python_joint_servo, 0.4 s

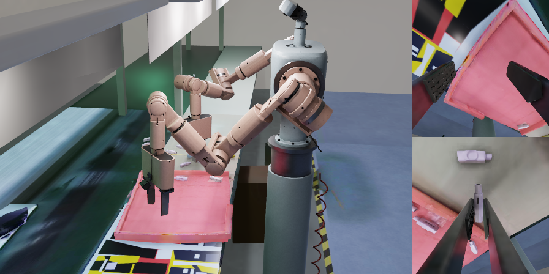R joints -36 87 37 -81 46 112 101, 395 -137 59, -1 -1 -100, -69 -72 1, 12. L joints -128 -107 86 -104 26 138 -29, 431 415 120, 3 2 -100, 66 -75 1, 82. Camera 85 1766 860, 13 -93 -34, -99 -14 0
right.servo_j([-0.620, 1.518, 0.642, -1.413, 0.811, 1.955, 1.766])
right.gripper.move(0.012)
left.servo_j([-2.239, -1.870, 1.502, -1.813, 0.457, 2.414, -0.498])
left.gripper.move(0.082)

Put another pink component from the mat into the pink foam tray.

right.servo_j([-0.543, 1.854, 0.497, -1.106, 0.802, 1.831, 1.727])
right.gripper.move(0.007)
left.servo_j([-2.244, -1.864, 1.498, -1.811, 0.453, 2.414, -0.496])
